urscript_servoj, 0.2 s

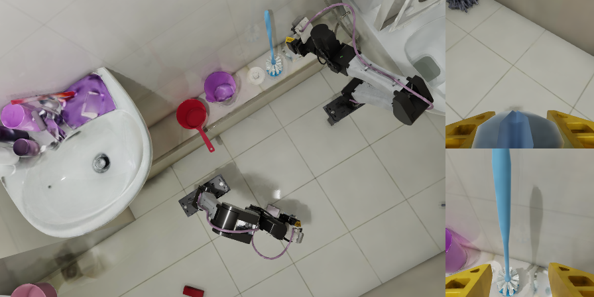R joints 14 52 28 -6 0 0, 304 -274 423, 84 21 -49, 25 -97 0, 43. L joints -144 120 30 52 -1 -1, -317 113 207, -62 -47 -63, -61 79 0, 38. Camera -105 62 1665, 16 8 -98, -53 -83 -16
servoj([0.2478, 0.9046, 0.4942, -0.1041, 0.0036, -0.0062]) # right
rq_move(138) # right
servoj([-2.5051, 2.1014, 0.5169, 0.9082, -0.0133, -0.0140]) # left
rq_move(152) # left

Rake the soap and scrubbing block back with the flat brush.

rq_move(134) # right
servoj([-2.4433, 2.0267, 0.4629, 0.7404, 0.0000, 0.0013]) # left
rq_move(255) # left
